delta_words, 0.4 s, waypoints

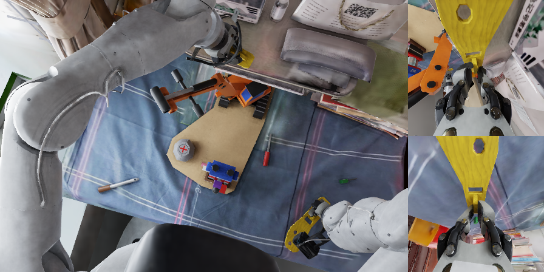R 339 1137 -40, 0 100 9, -69 -6 72, 8. L 78 883 355, 44 90 7, 46 -29 84, 9. Camera 1192, 0 99 16, 100 0 0

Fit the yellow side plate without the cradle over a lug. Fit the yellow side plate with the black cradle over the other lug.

R left 63 up 24 away 6 tipnear 5 cw 13 tipleft 22 close 8 L right 25 up 40 near 74 tipaway 13 cw 22 tipleft 4 close 9
